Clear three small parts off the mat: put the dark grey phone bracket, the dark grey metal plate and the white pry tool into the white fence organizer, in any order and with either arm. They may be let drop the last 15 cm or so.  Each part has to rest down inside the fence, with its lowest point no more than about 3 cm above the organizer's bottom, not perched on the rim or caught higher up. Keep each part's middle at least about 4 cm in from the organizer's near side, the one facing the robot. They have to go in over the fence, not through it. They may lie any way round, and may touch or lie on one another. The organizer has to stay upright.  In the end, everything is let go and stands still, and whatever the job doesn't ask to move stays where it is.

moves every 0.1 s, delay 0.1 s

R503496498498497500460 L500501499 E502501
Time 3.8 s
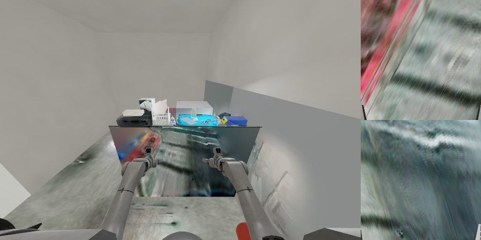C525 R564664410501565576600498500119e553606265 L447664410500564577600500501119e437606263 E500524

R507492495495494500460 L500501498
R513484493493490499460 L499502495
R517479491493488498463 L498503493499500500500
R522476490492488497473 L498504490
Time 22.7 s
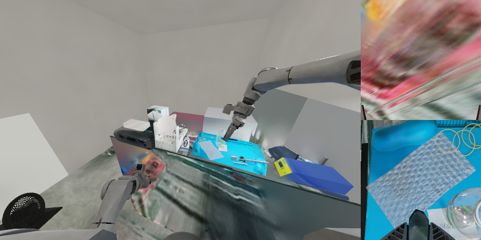C525 R569595387470595503536508593020e612506304 L441675376500576566600499501119e434606241 E500524

R465495508502496506500
R465496509502496507500
R465496510502496507500
R465497510502496507500
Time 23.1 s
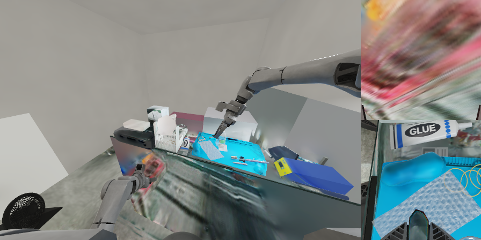C525 R556593390462592504530508595020e610507306 L441675376500576566600499501119e434606241 E500524

R465498511502496507500
R466499511502496507500
R465499511502496507500
R465499511502497507500
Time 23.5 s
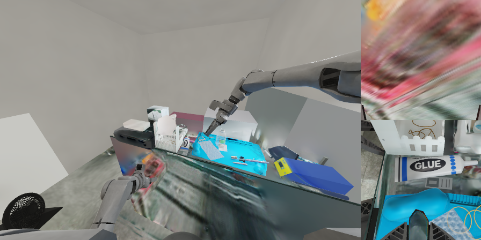C525 R540591395451587505523508597020e606511311 L441675376500576566600499501119e434606241 E500524

R465500511503497507500
R465501511503496507500
R465502510503496508500
R465503510503496508500
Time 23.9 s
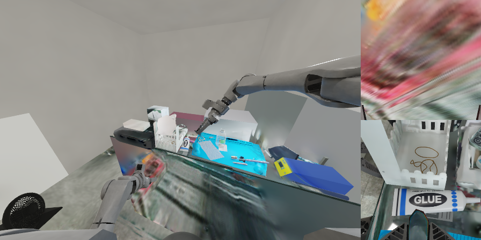C525 R526591400442581506518506598020e602516315 L441675376500576566600499501119e434606241 E500524

R465504511503496508500
R464505511503496508500
R464506510503496509500
R465507510504496509500
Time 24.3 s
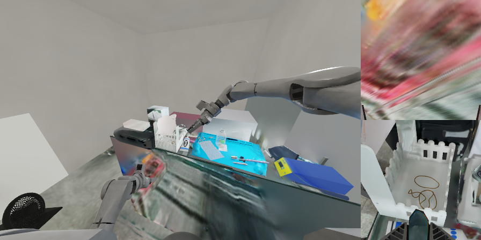C525 R514592404434575506512503599020e598521318 L441675376500576566600499501119e434606241 E500524

R465509510504496509500
R465509509504496509500
R465510509504496510500
R478507505502498506500e487523504
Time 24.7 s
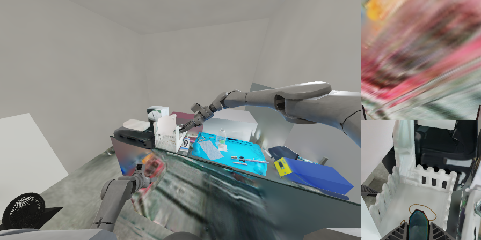C525 R500594409424565507507497600020e592530321 L441675376500576566600499501119e434606241 E500524

R481509503502498505500
R481511504502497506500
R481511504503497506500
R487507502502498503500
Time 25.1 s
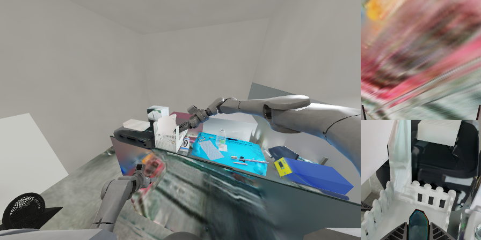C525 R491597411418557507503493600020e585540322 L441675376500576566600499501119e434606241 E500524

R489505502501499503500
R488503502502499504500
R489504501501499503500
R491503502501499503500
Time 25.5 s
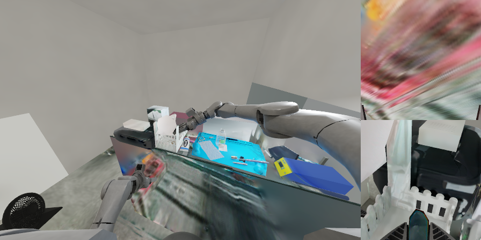C525 R487599412416554507502491600020e581544323 L441675376500576566600499501119e434606241 E500524

R491502501501499503500
R492502500
R493501501501499502500
R494500501
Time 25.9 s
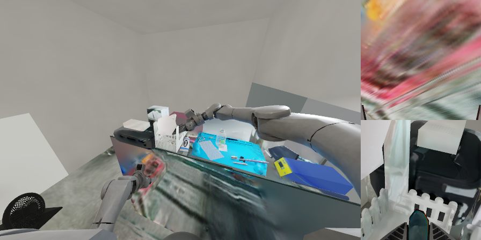C525 R485599413415552507502489599020e576547323 L441675376500576566600499501119e434606241 E500524

R494501500500499502500
R494500500
R495501500
R497499500
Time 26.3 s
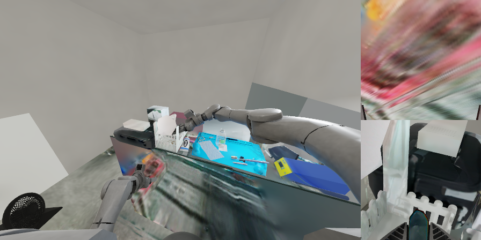C525 R483600413414551506501489599020e573549323 L441675376500576566600499501119e434606241 E500524

R498499500
R498499499
R499498499e505500500
R500498501
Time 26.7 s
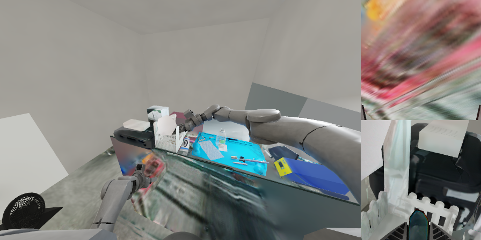C525 R483600413414550506501490599020e572550323 L441675376500576566600499501119e434606241 E500524

R500499502
hold
Re505500500
Re505500500
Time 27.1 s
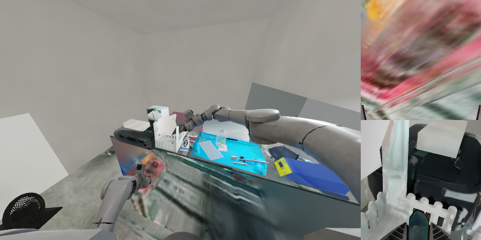C525 R483601413414550506501490599020e572550323 L441675376500576566600499501119e434606241 E500524

R500497501
hold
R502502501
R501503501
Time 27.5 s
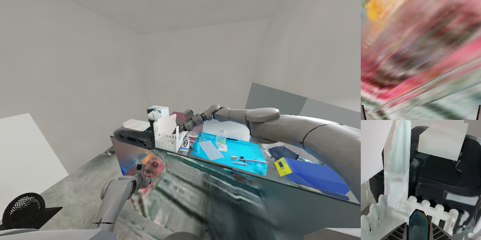C525 R483600413414550506501489599020e572549323 L441675376500576566600499501119e434606241 E500524

hold
hold
hold
hold
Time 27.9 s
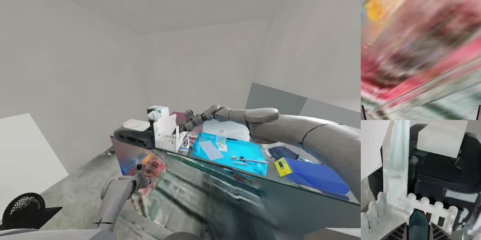C525 R483600413414550506501489599020e572549323 L441675376500576566600499501119e434606241 E500524

hold
R500500500501500501514
R500500500501500501514
R502500501500500500509
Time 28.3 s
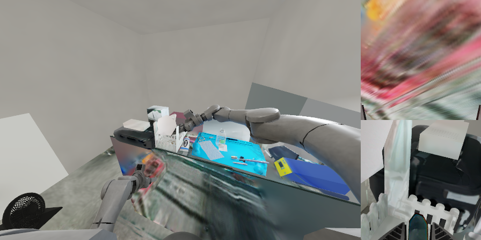C525 R483600413413550506501489599032e573549323 L441675376500576566600499501119e434606241 E500524

hold
hold
hold
hold
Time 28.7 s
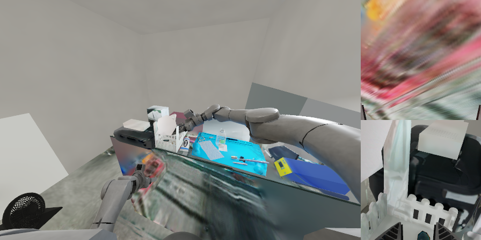C525 R483600413414550506500489599033e573549323 L441675376500576566600499501119e434606241 E500524

hold
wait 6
R508498499499501497500
R516496497499501495500
R529492497498501492500
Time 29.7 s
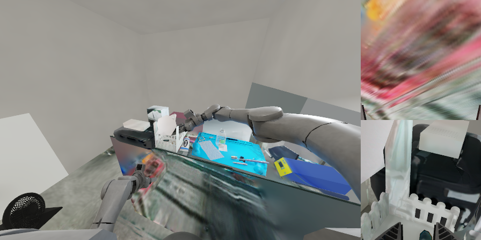C525 R484599412414551506501490599033e576546323 L441675376500576566600499501119e434606241 E500524

R535492496498501490500
R537491495498502489500
R537491495498502489500
R537492494498502490500
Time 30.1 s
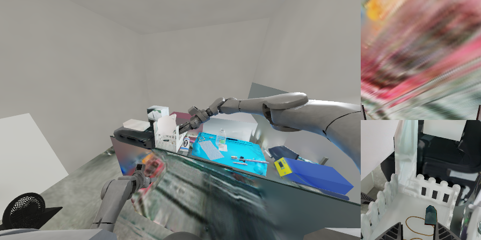C525 R498596409423563505501493600033e588534322 L441675376500576566600499501119e434606241 E500524

R536494492498502490500
R537495491499501491500
R536495491499501491500
R536497489498502491500
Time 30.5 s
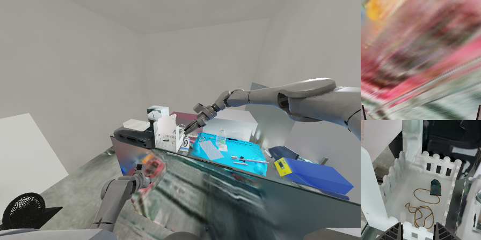C525 R510595406430571505502495600033e595526319 L441675376500576566600499501119e434606241 E500524

R535497488498502491500
R536498487499502492500e519488488
R535498487499501492500e519490487
R535500485498502493500
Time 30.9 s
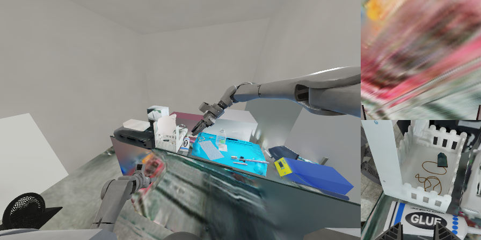C525 R525594400440580504503497600033e603519314 L441675376500576566600499501119e434606241 E500524

R534501485499502493500
R534501485499502493500
R534501486499502493500
R534502485499501493500
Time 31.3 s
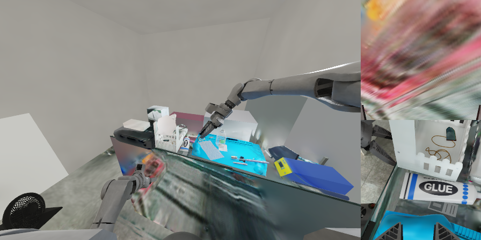C525 R536595394447584503505499600033e609516310 L441675376500576566600499501119e434606241 E500524

R533502484499501494500
R532502484499502494500
R533503483499502493500
R532502483500501493500
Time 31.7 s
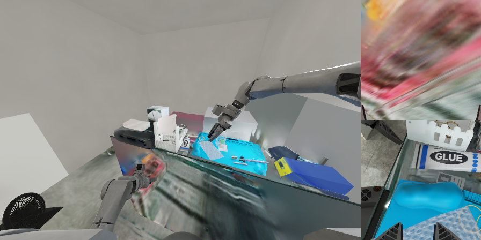C525 R549597387454589503506500600033e614513304 L441675376500576566600499501119e434606241 E500524

R532502483500501493500
R532502483499502493500
R532502483499502493500
R532503483499502493500
